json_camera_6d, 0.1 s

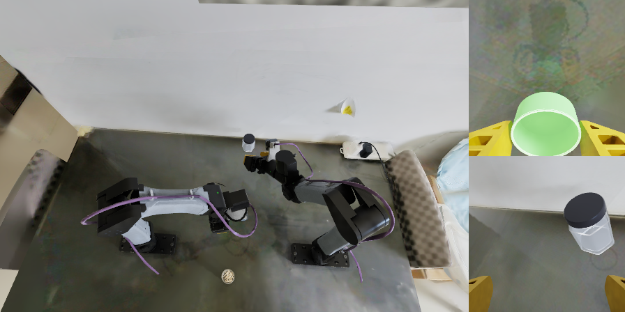R 81 -1 937, -58 -45 68, 79 -13 59, 78. L -51 237 872, 3 48 88, 18 86 -48, 44. Camera 930, 0 -48 -88
{"right": {"position": [0.081, -0.001, 0.937], "rotation": [0.174, -0.885, -0.431, 0.793, -0.133, 0.594], "gripper": 0.078}, "left": {"position": [-0.051, 0.237, 0.872], "rotation": [0.984, -0.170, 0.057, 0.176, 0.862, -0.476], "gripper": 0.044}}

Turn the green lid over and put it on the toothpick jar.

{"right": {"position": [0.075, 0.020, 0.918], "rotation": [0.311, -0.927, -0.210, 0.677, 0.061, 0.733], "gripper": 0.072}, "left": {"position": [-0.043, 0.206, 0.853], "rotation": [0.939, -0.324, -0.112, 0.237, 0.849, -0.472], "gripper": 0.033}}
